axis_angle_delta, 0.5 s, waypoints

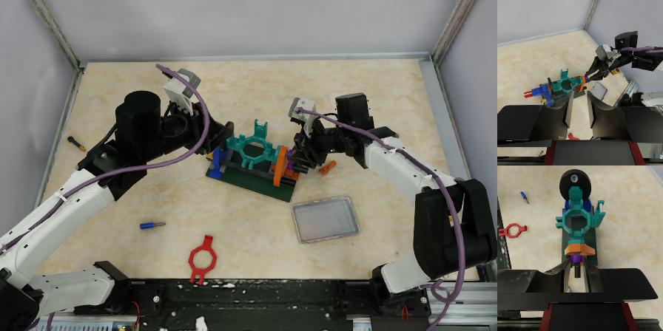R 321 -108 133, 27 81 -53, 93 -36 -6, 24. L 290 48 292, 63 -72 -29, -62 -69 36, 29. Camera -167 -35 953, 49 4 -87, 1 -100 -4

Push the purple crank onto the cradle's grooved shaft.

right position: 0.5 0.5 -0.2; rotation: 0.87 -0.33 0.36 1.1; gripper: 0.0
left position: 0.0 0.0 0.0; rotation: -0.63 -0.68 -0.37 0.1; gripper: 2.9
